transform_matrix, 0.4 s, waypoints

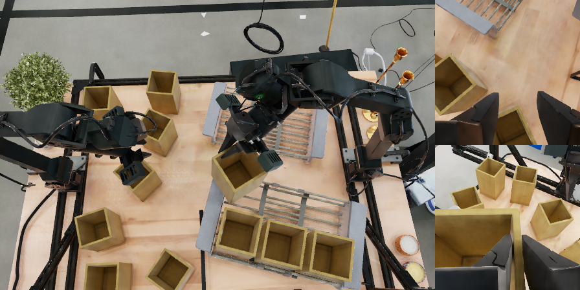R -53 -21 390, -36 67 -65, 87 50 3, 6. L 3 172 284, 18 -49 -85, -94 -33 -1, 29. Camera -288 1 1034, 36 -1 -93, -4 -100 0
right matrix: -0.349 0.867 -0.356 -0.053 0.555 0.497 0.666 -0.021 0.755 0.034 -0.655 0.390; gripper: 0.006
left matrix: 0.281 -0.942 0.183 0.003 -0.807 -0.335 -0.486 0.172 0.519 -0.012 -0.855 0.284; gripper: 0.029

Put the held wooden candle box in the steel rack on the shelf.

right matrix: -0.557 0.575 -0.600 -0.112 0.388 0.818 0.424 -0.134 0.735 0.004 -0.678 0.377; gripper: 0.000
left matrix: 0.551 -0.751 0.364 0.045 -0.634 -0.661 -0.402 0.168 0.542 -0.009 -0.840 0.231; gripper: 0.030
